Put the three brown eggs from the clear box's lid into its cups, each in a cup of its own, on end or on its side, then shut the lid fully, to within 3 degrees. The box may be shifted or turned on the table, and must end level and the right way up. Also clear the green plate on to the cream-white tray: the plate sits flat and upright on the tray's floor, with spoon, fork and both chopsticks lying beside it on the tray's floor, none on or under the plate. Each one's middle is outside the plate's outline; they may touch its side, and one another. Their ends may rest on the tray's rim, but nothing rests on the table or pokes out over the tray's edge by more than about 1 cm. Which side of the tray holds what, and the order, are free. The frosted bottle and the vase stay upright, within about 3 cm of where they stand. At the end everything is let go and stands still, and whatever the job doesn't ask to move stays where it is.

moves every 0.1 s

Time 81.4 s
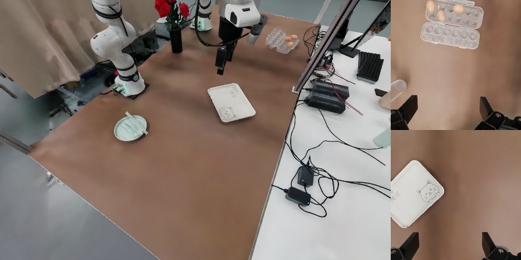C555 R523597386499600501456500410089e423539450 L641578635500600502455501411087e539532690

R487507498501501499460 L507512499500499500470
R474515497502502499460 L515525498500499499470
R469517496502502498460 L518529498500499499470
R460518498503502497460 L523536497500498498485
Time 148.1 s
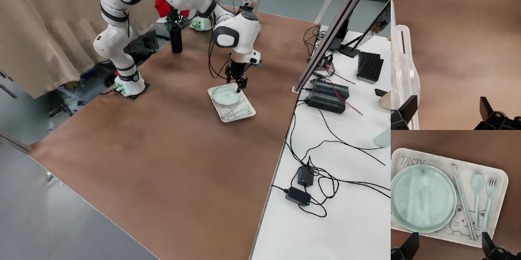C555 R547658429500600500549500413089e439547457 L598679669476596514415473544088e537530694

R502501499 L510514494497499499500
R502501499 L511514495497499499500
R502501499 L511513495
R502501499 L511513496
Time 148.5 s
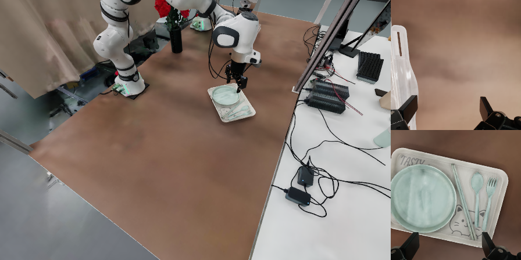C555 R547658429500600500549500413089e439547457 L597682669476596512415473545088e539531694

R503501499 L511510496
R503501499 L512508496
R503501499 L512505496
R502501499 L513504496
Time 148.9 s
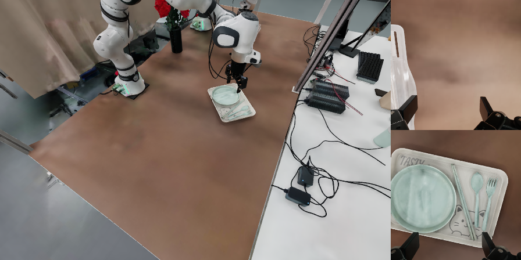C555 R547658428500600500549500413089e439547457 L597684669476596512415473545088e540531694

R502501499 L513503495
L513503495
L511503496
L509502495
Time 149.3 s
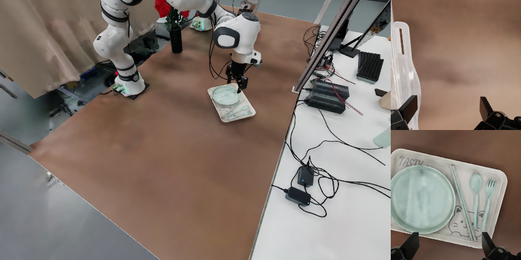C555 R548658428500600500549500413089e440548457 L598684669477597511414474545088e541532695

L506501495
L503500496
L501499497
L500499497
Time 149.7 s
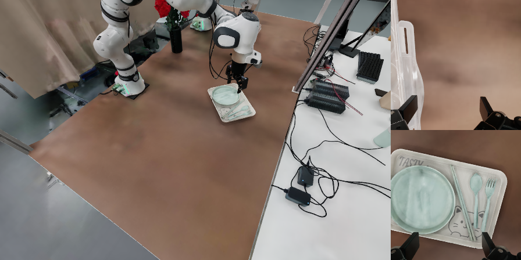C555 R548658428500600500549500413089e440548457 L600685668477597511414475544087e543532695

L500499498
L499499498
hold
hold
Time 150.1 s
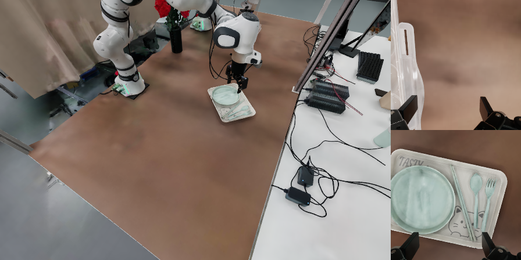C555 R548658428500600500549500413089e440548457 L600685667477597511414475544087e543532694

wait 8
L500481501
L501463501
L505440498497500494500
L508423496493500487500
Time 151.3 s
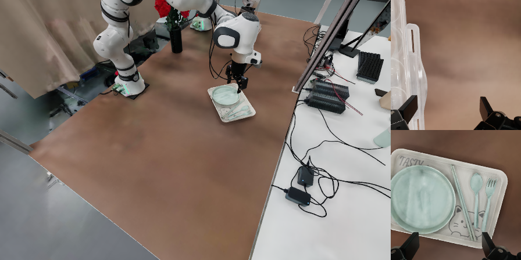C555 R548658428500600500549500413089e440548457 L602678667477597510413475543087e537531695

L508412495491501482500
L506408497490501479500
L498434501493501483500
L491462504495501489500
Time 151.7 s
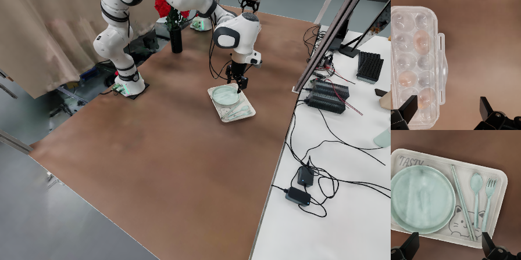C555 R548658428500600500549500413089e440548457 L608654664494600504411493544087e515528696

L487486505497502495500
L489500503497502498500
L492503502497501500500
L494502500497501499500
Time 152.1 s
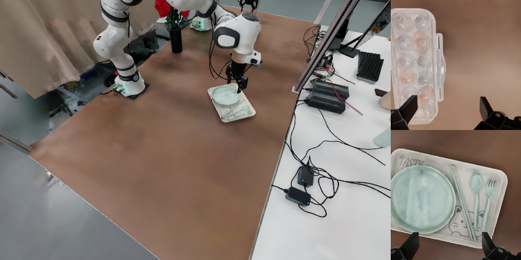C555 R548658428500600500549500413089e440548457 L606652665495600503411495545087e509528697

L496500500497501499500
L498498500
L499497501
L499496501
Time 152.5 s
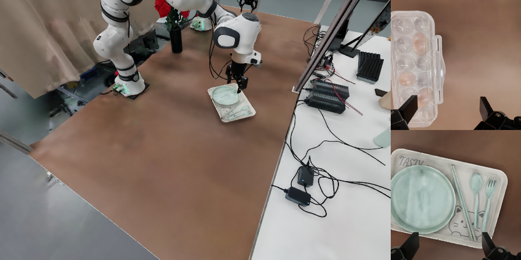C555 R548658428500600500549500413089e440548457 L605653665495600501411496545087e508528697

L499497500
hold
hold
hold
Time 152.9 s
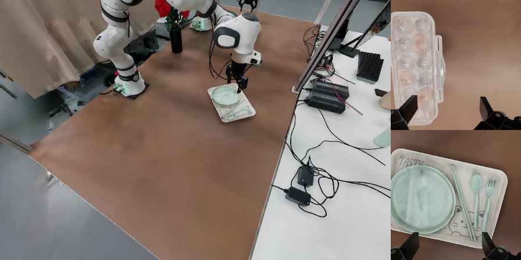C555 R548658428500600500549500413089e440548457 L604652665497600501411497546087e506529697

hold
hold
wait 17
L502500500
L502499500
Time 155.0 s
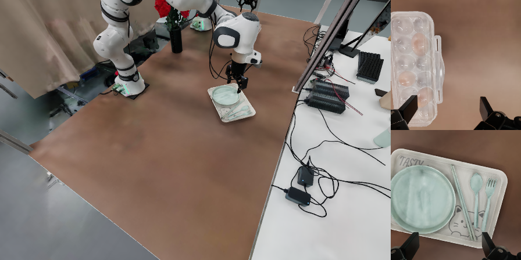C555 R548658428500600500549500413089e440548457 L604652665496600501411496546087e506528697

done
